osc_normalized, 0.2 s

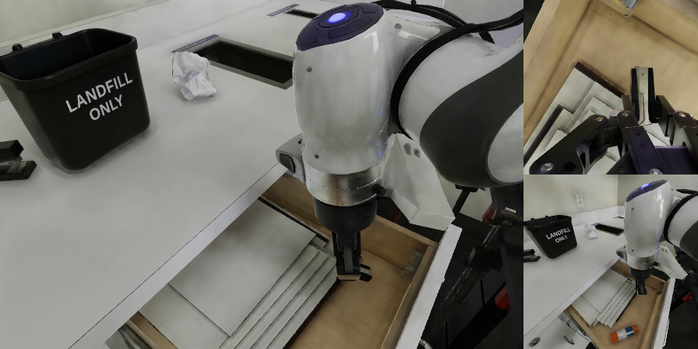R 418 232 -75, -18 -6 -98, -23 97 -2, 28. Camera 433 543 349, 27 -71 -66, -94 -35 -1

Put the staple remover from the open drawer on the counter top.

[0.129, -0.059, 0.237, 0.000, 0.000, 0.000, 1.00]
